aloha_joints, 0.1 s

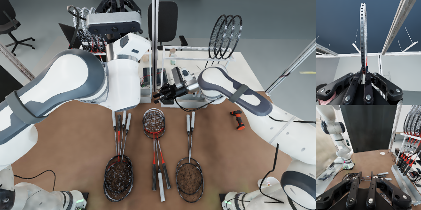R joints 26 3 8 -100 64 120 -86, 457 5 539, -11 87 -48, 99 10 -4, 35. L joints -23 0 -31 -79 121 122 -98, 514 125 980, 84 10 54, 11 -99 2, 10. Camera 6 8 1116, 58 -2 -81, 1 -100 3
[-0.394, -0.006, -0.544, -1.372, 2.110, 2.122, -1.704, 0.11, 0.451, 0.044, 0.148, -1.746, 1.116, 2.099, -1.501, 0.39]

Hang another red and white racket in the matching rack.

[-0.383, 0.067, -0.535, -1.257, 2.159, 2.205, -1.688, 0.00, 0.469, 0.071, 0.158, -1.734, 1.035, 2.121, -1.371, 0.39]
